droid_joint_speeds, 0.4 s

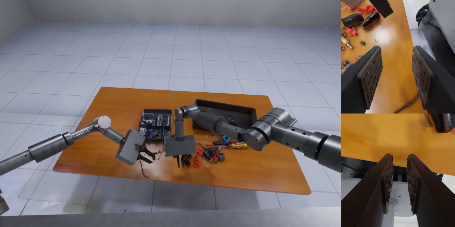R joints 165 -114 -86 4 21 81 20, 456 -58 77, -39 -4 -92, 10 -99 0, 13. L joints 58 93 -55 -65 -80 60 79, 464 96 137, -18 -69 -70, -97 25 0, 29. Torso joints 17. Base. Camera 88 -4 896, 66 -1 -75, -2 -100 -1

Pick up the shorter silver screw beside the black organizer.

[0.00, 0.00, 0.00, 0.00, 0.00, 0.00, 0.00, 0.83, 0.00, 0.00, 0.00, 0.00, 0.00, 0.00, 0.00, 0.64, 0.000, 0.049, 0.000, 0.000]
